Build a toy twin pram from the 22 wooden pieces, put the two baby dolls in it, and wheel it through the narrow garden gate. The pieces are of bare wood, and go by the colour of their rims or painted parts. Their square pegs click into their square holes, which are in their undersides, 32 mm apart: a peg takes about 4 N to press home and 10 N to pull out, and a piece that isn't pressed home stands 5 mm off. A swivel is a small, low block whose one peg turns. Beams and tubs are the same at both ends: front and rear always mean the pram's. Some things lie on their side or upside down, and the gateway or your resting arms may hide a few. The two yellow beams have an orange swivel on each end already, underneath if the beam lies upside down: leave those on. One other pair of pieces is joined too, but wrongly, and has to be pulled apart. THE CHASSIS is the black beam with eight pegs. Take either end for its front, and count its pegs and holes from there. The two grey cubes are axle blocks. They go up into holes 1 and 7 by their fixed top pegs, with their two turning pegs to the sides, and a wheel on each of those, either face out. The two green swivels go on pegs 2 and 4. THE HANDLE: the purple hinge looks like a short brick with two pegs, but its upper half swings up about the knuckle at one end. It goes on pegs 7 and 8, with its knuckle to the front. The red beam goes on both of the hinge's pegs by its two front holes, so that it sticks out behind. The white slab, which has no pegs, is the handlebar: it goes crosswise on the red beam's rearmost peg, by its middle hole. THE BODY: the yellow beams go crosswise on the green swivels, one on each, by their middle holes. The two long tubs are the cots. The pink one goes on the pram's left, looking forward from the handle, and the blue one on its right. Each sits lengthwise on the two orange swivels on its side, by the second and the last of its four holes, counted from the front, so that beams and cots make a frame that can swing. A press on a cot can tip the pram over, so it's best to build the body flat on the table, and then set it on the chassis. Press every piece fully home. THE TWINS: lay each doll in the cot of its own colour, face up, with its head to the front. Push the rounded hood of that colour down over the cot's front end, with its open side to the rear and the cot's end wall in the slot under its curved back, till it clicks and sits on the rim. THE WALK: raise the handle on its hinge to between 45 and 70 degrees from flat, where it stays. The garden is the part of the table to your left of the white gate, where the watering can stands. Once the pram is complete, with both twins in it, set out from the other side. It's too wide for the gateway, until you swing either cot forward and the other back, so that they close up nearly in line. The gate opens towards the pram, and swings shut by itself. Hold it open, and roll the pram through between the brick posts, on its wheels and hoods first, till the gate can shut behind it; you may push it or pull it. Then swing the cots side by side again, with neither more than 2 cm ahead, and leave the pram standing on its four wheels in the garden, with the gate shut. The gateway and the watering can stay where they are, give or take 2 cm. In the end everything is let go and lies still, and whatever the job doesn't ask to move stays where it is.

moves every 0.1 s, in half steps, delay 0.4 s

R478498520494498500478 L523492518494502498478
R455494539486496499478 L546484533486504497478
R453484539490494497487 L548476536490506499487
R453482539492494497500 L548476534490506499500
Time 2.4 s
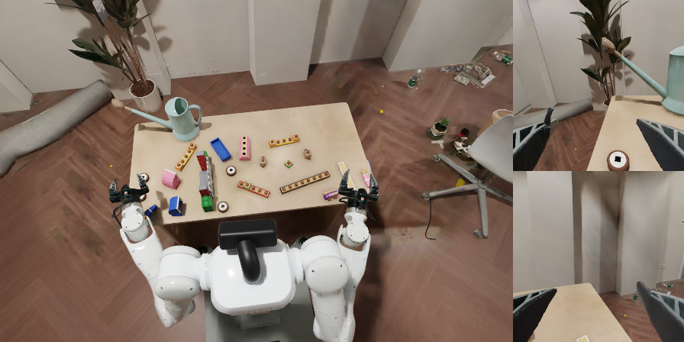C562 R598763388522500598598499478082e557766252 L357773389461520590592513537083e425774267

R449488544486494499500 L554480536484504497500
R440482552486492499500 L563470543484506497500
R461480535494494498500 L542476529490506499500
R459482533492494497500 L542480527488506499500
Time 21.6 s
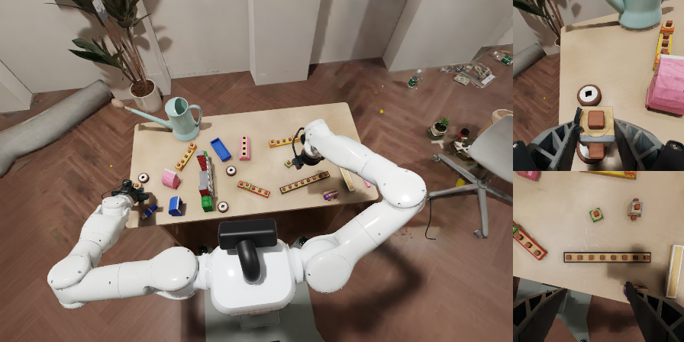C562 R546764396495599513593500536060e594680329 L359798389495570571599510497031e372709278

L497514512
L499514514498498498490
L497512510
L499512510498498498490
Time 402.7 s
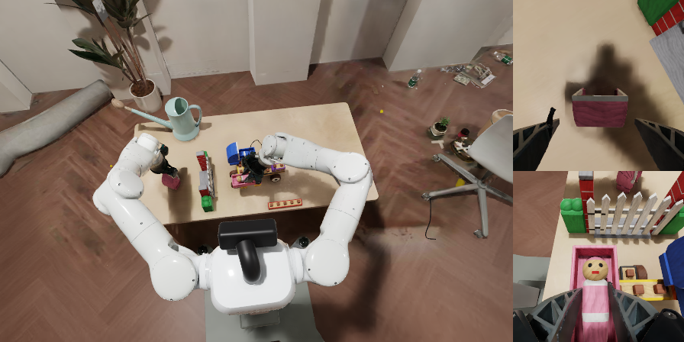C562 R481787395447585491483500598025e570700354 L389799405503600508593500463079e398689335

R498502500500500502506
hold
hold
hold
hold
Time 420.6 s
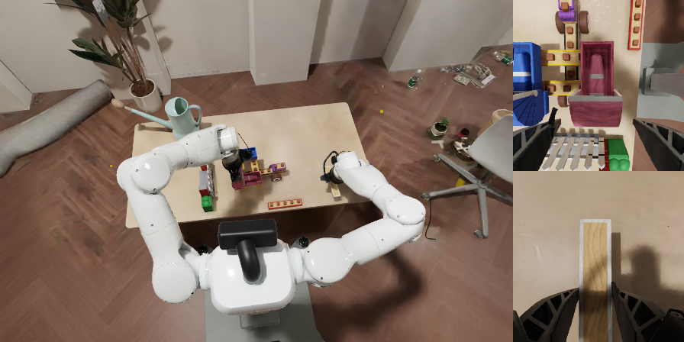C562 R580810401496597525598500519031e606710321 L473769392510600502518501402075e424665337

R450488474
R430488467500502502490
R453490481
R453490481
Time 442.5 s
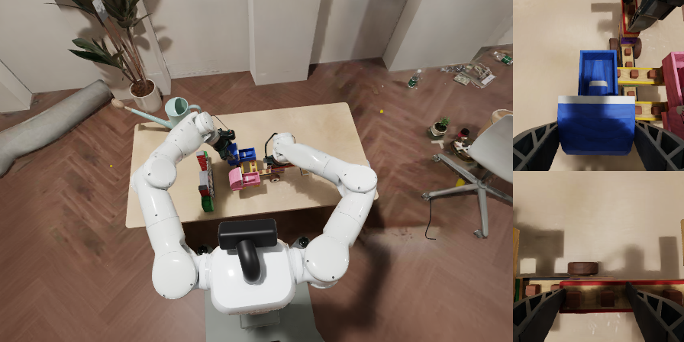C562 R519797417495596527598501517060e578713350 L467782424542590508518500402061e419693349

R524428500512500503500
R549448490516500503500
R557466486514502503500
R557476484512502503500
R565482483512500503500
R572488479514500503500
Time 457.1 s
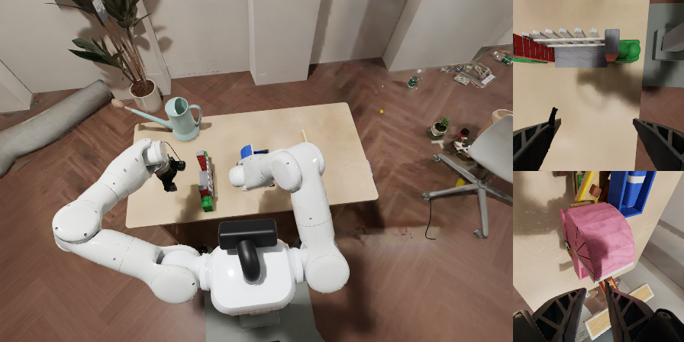C562 R518769402549570551477453585019e521661340 L407769381503600509517509402075e381680304

R464498503478470492500 L491502491e493514489
R464498505478470494500 Le496510498
R464500505478468494500
R466498506480468495500e517500509
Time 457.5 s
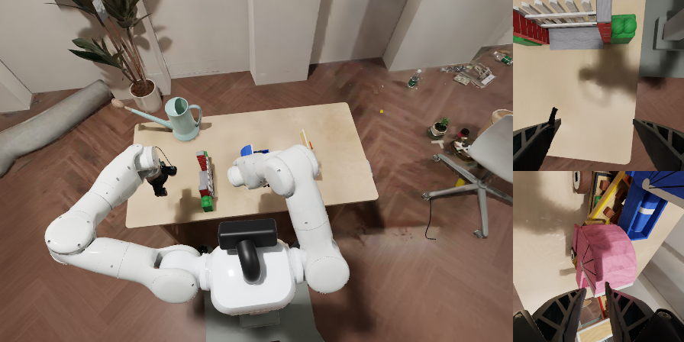C562 R513771401543576548463466587019e517659336 L400769377501600509517509402075e378682299

R464500503482468495500e527502518
R460506501480468501500
R460506501480468499500
R464502503482468497500
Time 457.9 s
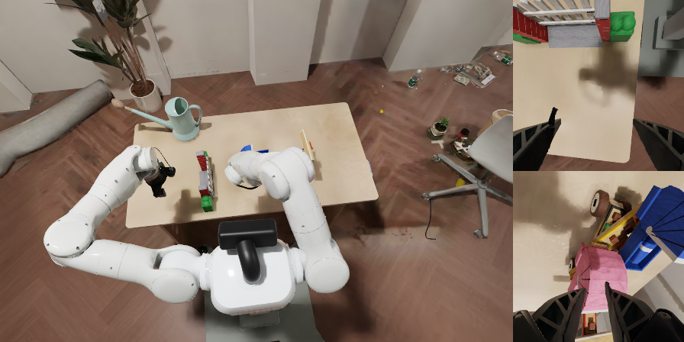C562 R506771401537581545442482579019e516658335 L399769377501600509517509402075e377684298

R464502503482466497500e523508518
R464502501484464499500e530508522
R460506499482466503500
R462504499484466501500
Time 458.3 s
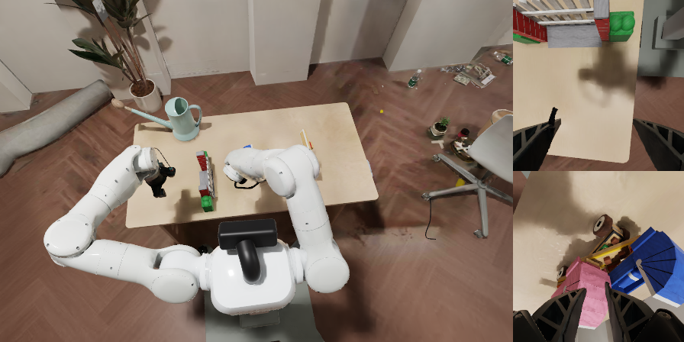C562 R498772401528587540424495565019e519659337 L400769377501600509517509402075e377684298

R462502503486466501500
R462504503486464501500e521512520
R462504503488464501500e522516522
R462506499488464503500
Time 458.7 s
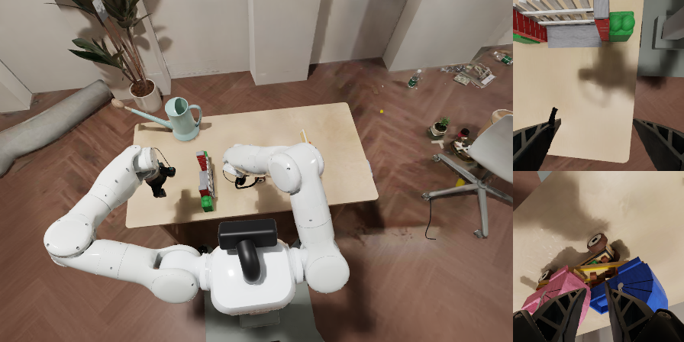C562 R492773400520591536411502546019e522660339 L400769377501600509517509402075e377684298

R462504501488464503500
R462502503490464503500
R462502503492462505500
R462504501492462505500e515518517
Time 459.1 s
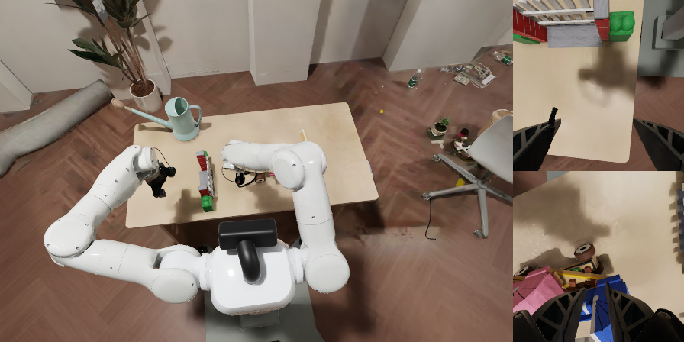C562 R485774400512594531402506520019e524662342 L400769377501600509517509402075e377684298

R464502501492464503500e515520519
R460504501492464505500
R460504501493462508500
R462504501493462508500
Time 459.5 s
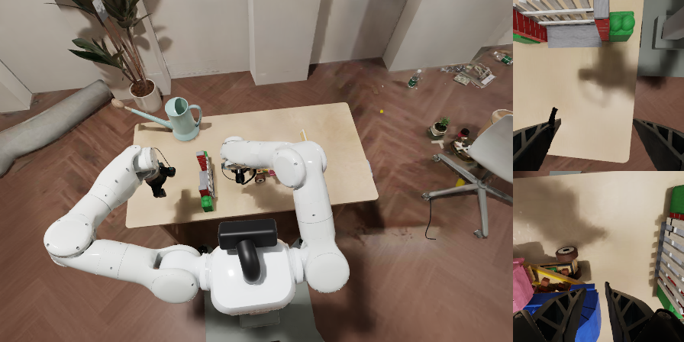C562 R478775400503597525401505491019e525664344 L400769377501600509517509402075e377684298

R464504501496462506500
R462504503497464508500
R462504501495464508500
R464504501497462508500
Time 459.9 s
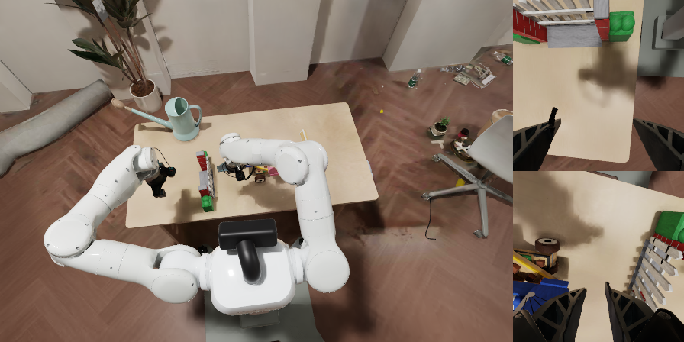C562 R469777400492598519408500460019e527669348 L400769377501600509517509402075e377684298

R462502501499462510500e515534521
R462504499497464510500e513534519
R462504499497464512500
R462504501501464512500
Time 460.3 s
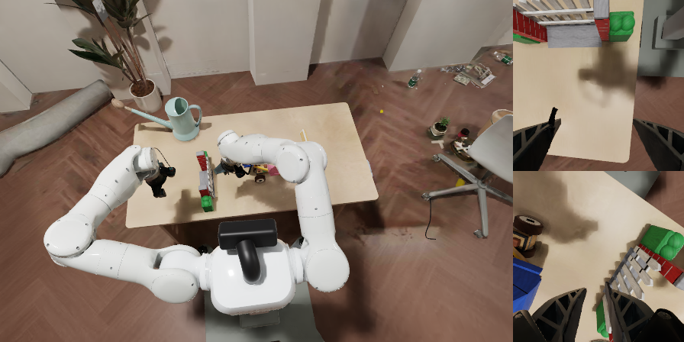C562 R462778400484598514424496435019e528674351 L400769377501600509517509402075e377684298

R464504501501464512500
R464504501503464512500
R462506501503464510500e478518502
R462506499505464512500e474518500
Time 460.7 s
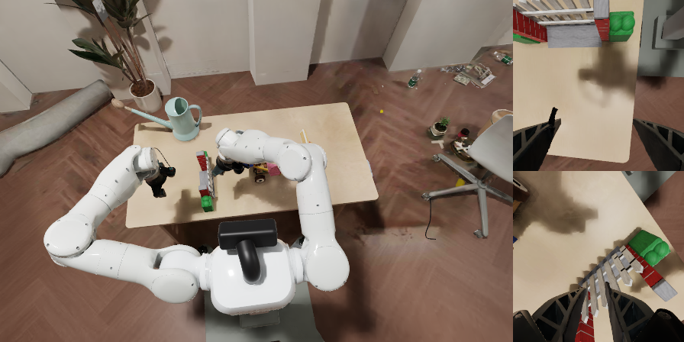C562 R454778399474596507445492417019e528679354 L400769377501600509517509402075e377684298

R464508503507464513500
R468510502507464513500
R466512502507464513500
R474518500507466513500
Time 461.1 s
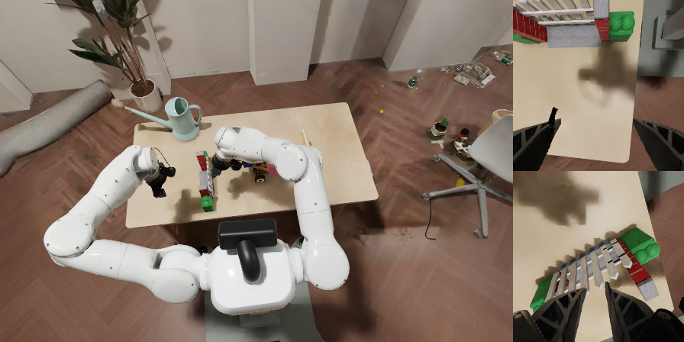C562 R447779399464593502471491405019e526684355 L400769377501600509517509402075e377684298

R480522501507472511500
R490520501505480508500
R494516502504486506500
R500514502504490504500
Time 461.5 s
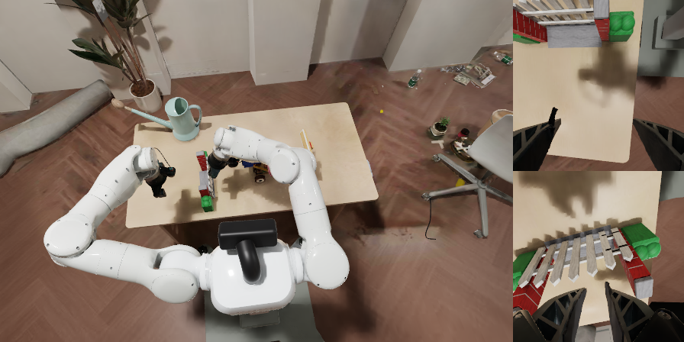C562 R440781399456590496498494400019e523689356 L400769377501600509517509402075e377684298

R500514502504492504500
R500514502502492504500e510522507
R502516502502490504500e510524507
R498510502502494504500
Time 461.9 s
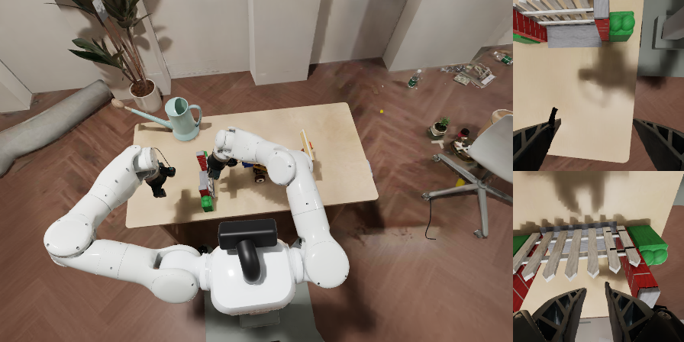C562 R439785399452588493510498401019e521693357 L400769377501600509517509402075e377684298

R500504502
R500498504
hold
hold
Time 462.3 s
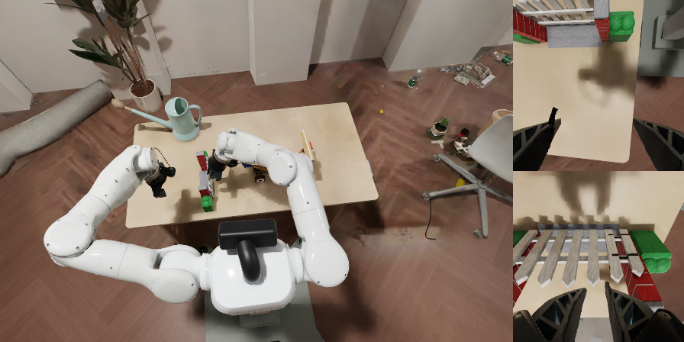C562 R439788398451587492516500401019e522696357 L400769377501600509517509402075e377684298

hold
R500504504
R500510506
R502516504500502500500
R500512500
R500508500
R500506498
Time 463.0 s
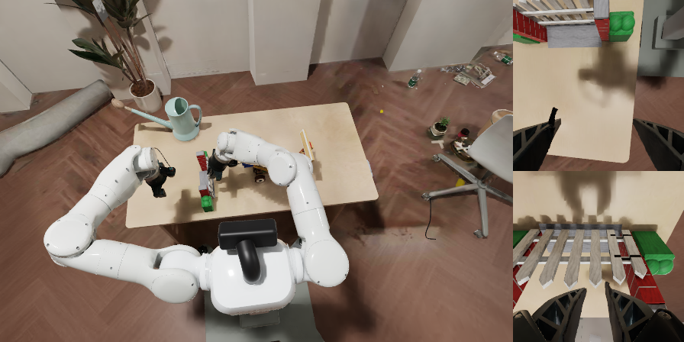C562 R439789400451587493516501401019e522697357 L400769377501600509517509402075e377684298

R500504500
hold
hold
hold
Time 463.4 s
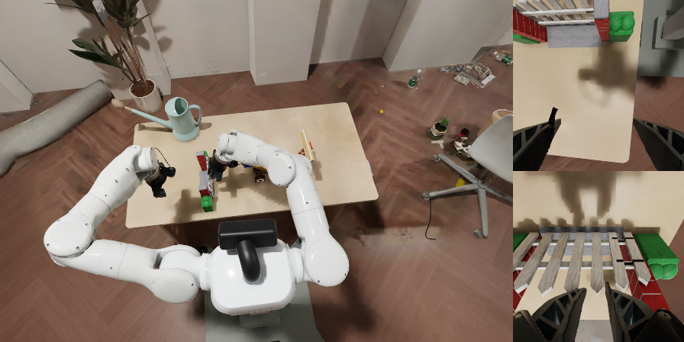C562 R439791400451587493515501401019e522699357 L400769377501600509517509402075e377684298

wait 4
R500506498
R500510498
R500514498
R500514500
R500512502
R500512502
R500506500500500500480
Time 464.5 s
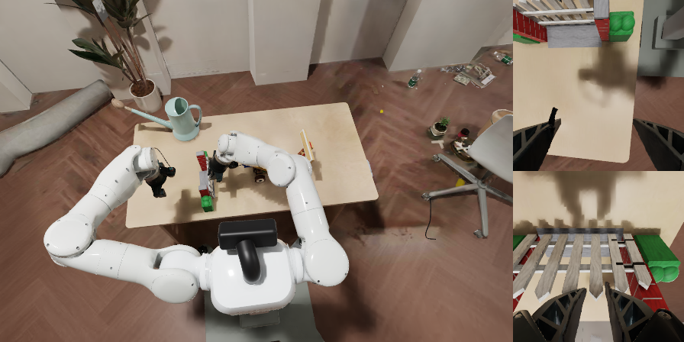C562 R439792399451587493515500401019e521700358 L400769377501600509517509402075e377684298

R500504500500500500480
R500500502500500500486
R500500502500500500486
R500500502500500500486
